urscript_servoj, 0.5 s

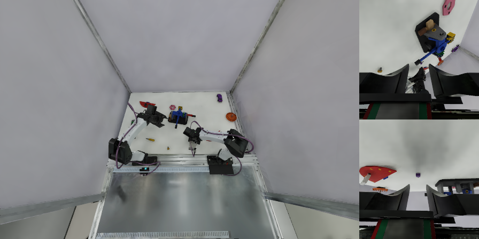R joints 57 88 47 -42 19 -108, 222 -125 55, 34 -8 -94, 27 96 1, 47. L joints -19 79 60 -41 8 -79, 294 141 154, 42 -29 -86, 73 -46 51, 56. Camera -146 2 970, 49 1 -87, -1 -100 -2
servoj([0.9865, 1.5321, 0.8146, -0.7330, 0.3345, -1.8935]) # right
rq_move(116) # right
servoj([-0.3329, 1.3763, 1.0432, -0.7186, 0.1350, -1.3729]) # left
rq_move(91) # left

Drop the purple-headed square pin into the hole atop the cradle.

servoj([0.9549, 1.5785, 0.7796, -0.6488, 0.3254, -1.9250]) # right
rq_move(89) # left
